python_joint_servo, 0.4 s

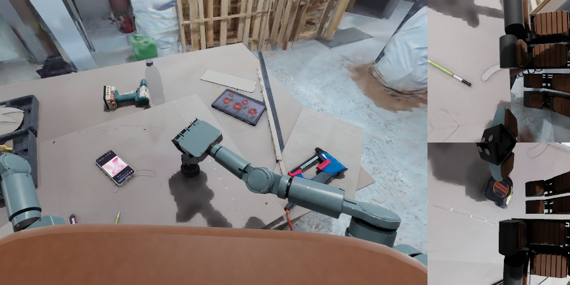R joints 139 -102 4 45 -75 -18 -64, 448 74 109, 3 -9 -100, -91 -41 1, 36, tips -73 -74 107, -77 -118 114, -55 -131 113, -14 -82 62, 5 -92 53. L joints -165 -44 -118 -95 14 -73 -5, 76 291 163, 11 -10 -99, -53 -85 3, 28, tips -73 80 103, -72 115 108, -50 127 108, -12 82 61, 8 92 53. Torso joints 229. Base. Camera 60 -2 687, 61 -1 -79, 3 -100 3
right.servo_j([2.432, -1.776, 0.072, 0.784, -1.306, -0.308, -1.108])
right.gripper.move(0.036)
right.move_thumb(-0.073, -0.074, 0.107)
right.move_index(-0.077, -0.118, 0.114)
right.move_middle(-0.055, -0.131, 0.113)
right.move_ring(-0.014, -0.082, 0.062)
right.move_little(0.005, -0.092, 0.053)
left.servo_j([-2.880, -0.762, -2.063, -1.656, 0.244, -1.272, -0.094])
left.gripper.move(0.028)
left.move_thumb(-0.073, 0.080, 0.103)
left.move_index(-0.072, 0.115, 0.108)
left.move_middle(-0.050, 0.127, 0.108)
left.move_ring(-0.012, 0.082, 0.061)
left.move_little(0.008, 0.092, 0.053)
torso.move(0.229)
base.move(0.000, 0.000, 0.000)

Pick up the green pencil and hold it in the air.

right.gripper.move(0.038)
left.servo_j([-2.792, -0.782, -2.084, -1.488, 0.117, -1.372, -0.030])
left.gripper.move(0.030)
left.move_little(0.008, 0.091, 0.053)
